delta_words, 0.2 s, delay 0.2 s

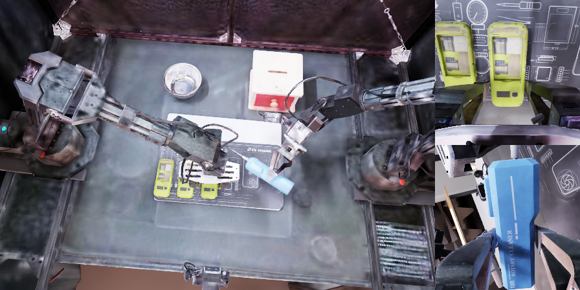R 154 761 218, -60 49 -64, 35 87 33, 35. L -8 832 207, 0 100 -1, 100 0 -4, 46. Camera 865, 2 93 37, 100 -2 0

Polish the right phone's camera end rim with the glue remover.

R left 1 tipaway 0 close 35 L left 3 down 7 away 1 cw 1 close 45
